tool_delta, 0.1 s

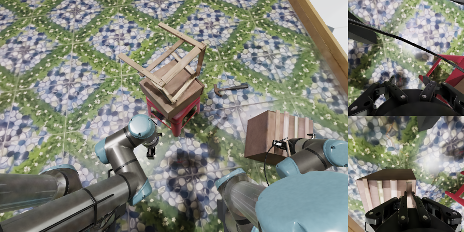R 482 760 138, 7 97 25, -97 0 26, 16. L -109 773 146, 0 100 0, 2 0 100, 88. Camera 1056, -1 93 36, 100 1 0

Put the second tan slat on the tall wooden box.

R505494525501500504484 L500500500500500500499
